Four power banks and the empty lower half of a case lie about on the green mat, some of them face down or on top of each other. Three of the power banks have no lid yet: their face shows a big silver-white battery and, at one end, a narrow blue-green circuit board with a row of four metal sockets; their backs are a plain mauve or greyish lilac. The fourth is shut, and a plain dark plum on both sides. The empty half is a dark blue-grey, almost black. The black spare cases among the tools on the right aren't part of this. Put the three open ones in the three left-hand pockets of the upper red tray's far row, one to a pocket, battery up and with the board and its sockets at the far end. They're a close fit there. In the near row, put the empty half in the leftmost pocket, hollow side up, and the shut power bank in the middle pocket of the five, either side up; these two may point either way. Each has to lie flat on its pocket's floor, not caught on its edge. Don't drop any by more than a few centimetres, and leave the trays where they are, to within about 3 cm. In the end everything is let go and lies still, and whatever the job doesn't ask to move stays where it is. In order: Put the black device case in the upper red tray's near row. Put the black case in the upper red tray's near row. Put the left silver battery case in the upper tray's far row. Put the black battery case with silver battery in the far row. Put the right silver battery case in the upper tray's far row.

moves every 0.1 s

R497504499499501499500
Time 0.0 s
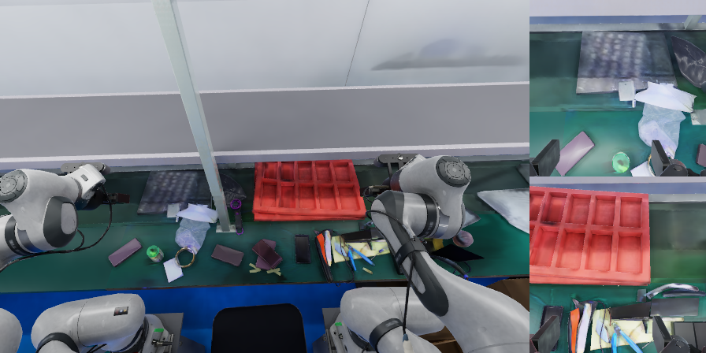C550 R592677377498589545600501503089e583626227 L373677372500588547600499500088e395626222

R493509497497502499500
R483521494493505497500
R474531491489508495500
R462546486484512492500
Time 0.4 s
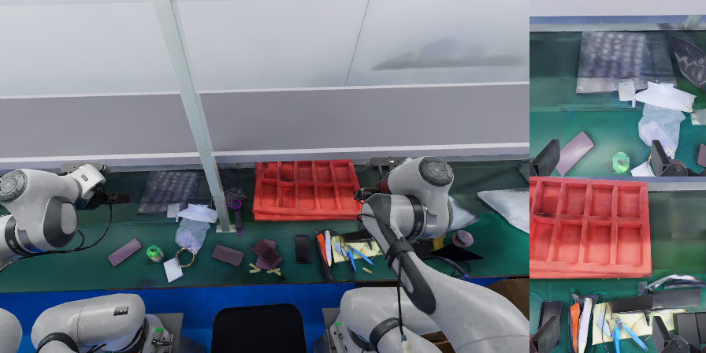C550 R588683375503592540600497498089e581624229 L373677372500588547600499500088e395626222

R453556482480514491500
R447563480478516491500
R444566480477516491500
R443567482477517491500
